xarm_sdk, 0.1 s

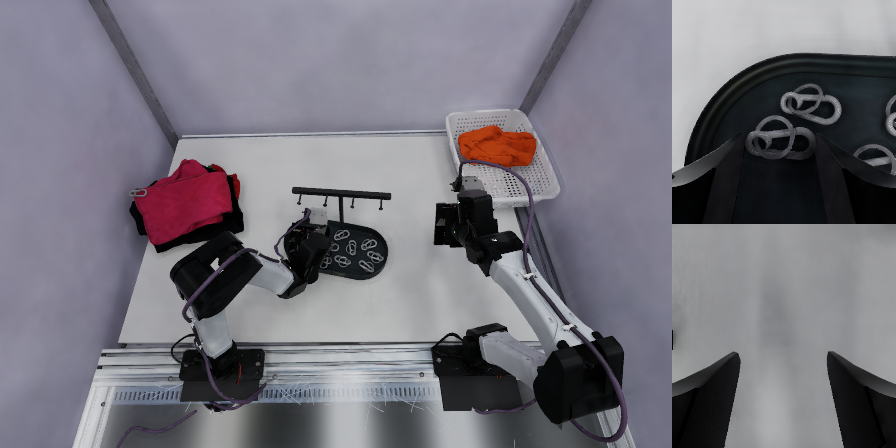R 286 -264 144, 73 -1 -69, 0 -100 1, 60. L 336 104 37, 92 1 -39, -6 -98 -17, 48. Camera -177 13 955, 52 1 -86, -1 -100 -2
right.set_servo_cartesian([285.9, -264.4, 143.9, 179.0, -46.6, 0.7])
right.set_gripper_position(603)
left.set_servo_cartesian([336.1, 104.2, 36.8, -156.2, -64.7, -25.2])
left.set_gripper_position(490)

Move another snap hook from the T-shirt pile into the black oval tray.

right.set_servo_cartesian([285.7, -264.2, 143.6, 179.0, -46.5, 0.7])
right.set_gripper_position(610)
left.set_servo_cartesian([333.3, 106.2, 22.5, -154.6, -62.7, -26.6])
left.set_gripper_position(622)
